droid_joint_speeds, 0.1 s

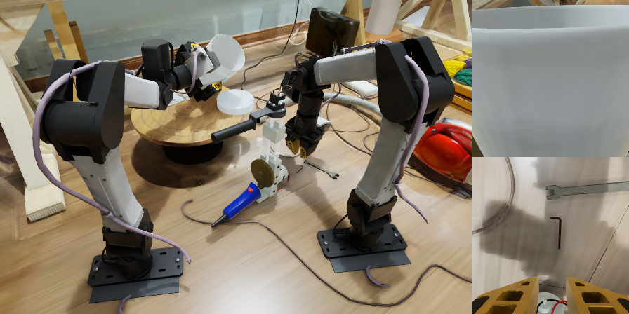R joints 18 92 64 -62 0 69, 258 -176 74, -2 1 -100, -78 -62 1, 18. L joints -14 89 54 28 34 49, 429 64 262, 68 -73 -10, -57 -43 -71, 92. Camera -339 86 615, 74 -10 -67, -13 -99 0

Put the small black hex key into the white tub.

[0.01, 0.03, -0.08, 0.11, 0.00, 0.01, 0.81, 0.00, 0.00, 0.00, 0.00, 0.00, 0.00, 0.07]
